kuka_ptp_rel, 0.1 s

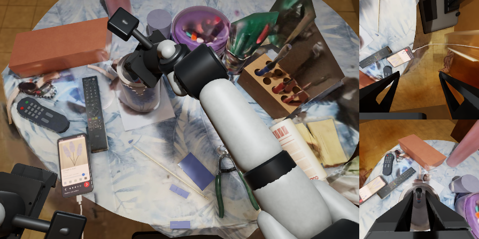R joints -32 -18 -21 -56 -21 36 -41, 619 143 167, 36 61 -70, 87 -50 2, 27. L joints -59 88 -79 -127 -12 16 -58, 306 286 193, -1 0 -100, -97 26 1, 89. Camera 308 68 638, 34 -6 -94, -3 -100 5

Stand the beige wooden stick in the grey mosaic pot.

R: PTP_REL {A1 0.92, A2 3.47, A3 -1.94, A4 -6.21, A5 2.12, A6 3.07, A7 -0.35}
R: GRIP(26.6)
L: GRIP(89.3)
